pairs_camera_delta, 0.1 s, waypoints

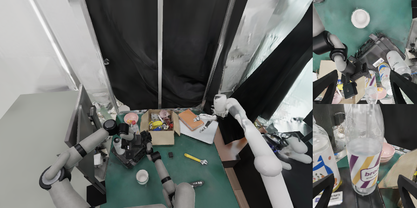R -133 253 1202, -58 -43 70, 80 -44 40, 83. L -137 261 884, 1 70 71, -100 4 -2, 71. Camera 1280, -2 -69 -72

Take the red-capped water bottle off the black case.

R: position x=-23 y=-20 z=+17 rotation rx=+1.3 ry=+0.5 rz=+1.3 grip=+1 | L: position x=-21 y=-13 z=+42 rotation rx=+0.3 ry=+2.0 rz=+1.2 grip=-6
